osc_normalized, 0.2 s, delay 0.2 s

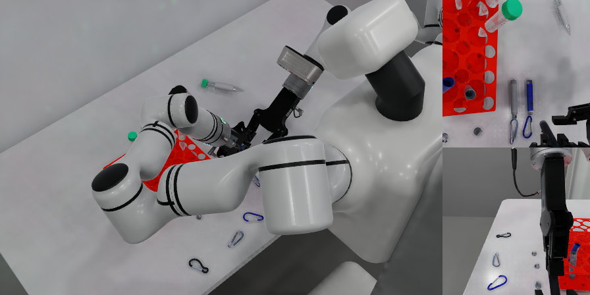R 290 -37 103, 0 82 -57, 100 0 0, 33. L 294 1 121, 1 -56 -83, -1 -83 56, 14. Camera -217 565 1118, 43 -42 -80, -70 -72 0

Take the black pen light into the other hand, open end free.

[0.000, 0.000, 0.000, -0.001, 0.000, 0.000, -0.05, 0.000, -0.036, 0.008, 0.000, 0.000, 0.000, 1.00]
